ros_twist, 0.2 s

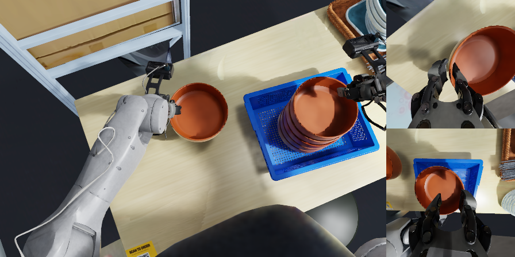R 349 -474 260, 40 8 -91, -4 -99 -10, 42. L 517 -54 127, 29 -30 -91, -52 -85 12, 9. Camera 202 1 1062, 24 -10 -97, -37 -93 0

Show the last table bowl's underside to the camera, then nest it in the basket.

right_twist: {linear: {x: 0.056, y: 0.095, z: 0.018}, angular: {x: -0.01, y: -0.05, z: 0.04}}
right_gripper: {position: 0.043}
left_twist: {linear: {x: -0.038, y: -0.082, z: 0.081}, angular: {x: -0.02, y: -0.06, z: 0.06}}
left_gripper: {position: 0.000}
